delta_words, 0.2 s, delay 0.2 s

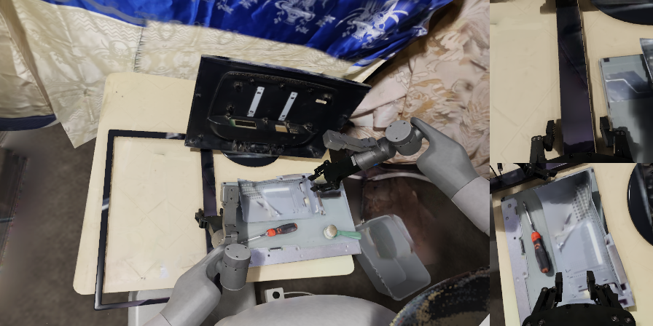R 442 702 302, -49 85 -20, 2 24 97, 31. L 168 847 224, -8 75 66, 99 2 10, 58. Camera 871, 28 87 41, 95 -31 0

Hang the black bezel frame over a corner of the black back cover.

R right 0 tipaway 0 open 1 L down 8 away 1 tipaway 0 close 40
